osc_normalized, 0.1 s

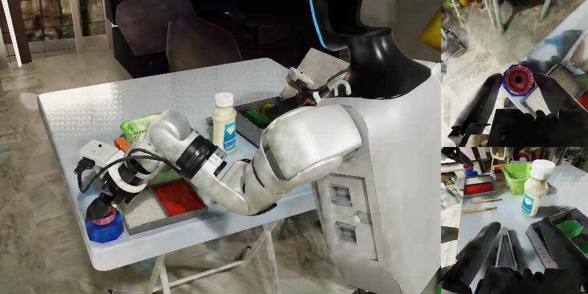R 298 -227 85, 61 61 -50, 71 -70 1, 75. L 368 191 53, 57 23 -79, 36 -93 -1, 51. Camera -261 594 571, 58 -66 -48, -75 -66 0

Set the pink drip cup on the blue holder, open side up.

[0.048, 0.011, 0.006, 0.051, -0.047, -0.021, -0.94, -0.017, 0.001, 0.046, 0.006, 0.006, 0.008, -0.58]
